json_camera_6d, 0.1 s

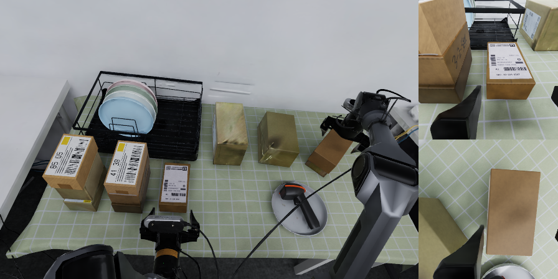R 436 5 837, 8 42 90, 76 56 -33, 99. L -104 210 704, -3 -48 88, 99 9 9, 99. Camera 765, 11 -61 -79
{"right": {"position": [0.436, 0.005, 0.837], "rotation": [0.646, -0.713, 0.273, 0.759, 0.561, -0.330], "gripper": 0.099}, "left": {"position": [-0.104, 0.210, 0.704], "rotation": [0.122, -0.872, -0.473, 0.992, 0.091, 0.089], "gripper": 0.099}}

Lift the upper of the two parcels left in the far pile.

{"right": {"position": [0.440, 0.001, 0.845], "rotation": [0.642, -0.727, 0.244, 0.759, 0.559, -0.332], "gripper": 0.100}, "left": {"position": [-0.104, 0.210, 0.704], "rotation": [0.122, -0.872, -0.473, 0.992, 0.091, 0.089], "gripper": 0.100}}
